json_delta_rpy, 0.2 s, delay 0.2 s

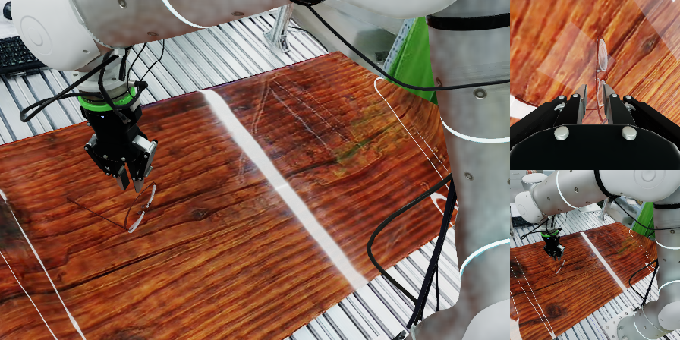R 543 153 78, -21 -17 -96, -74 -62 27, 21. Camera -20 472 790, 49 -53 -69, -57 -80 22

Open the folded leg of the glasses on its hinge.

{"arm": {"position": {"x": -1.3, "y": -0.7, "z": -4.2}, "grip": 0.25}}
